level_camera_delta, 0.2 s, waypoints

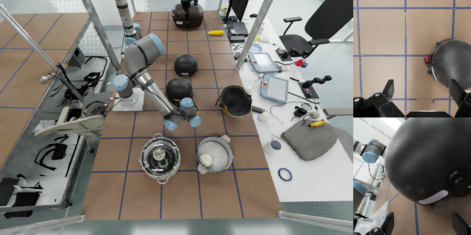R -21 925 669, -43 41 80, 63 77 -6, 88. L 89 649 1307, 16 99 -1, 2 -1 -100, 87. Camera 993, -1 87 49, 100 1 0

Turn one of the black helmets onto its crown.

R499508501501499500500
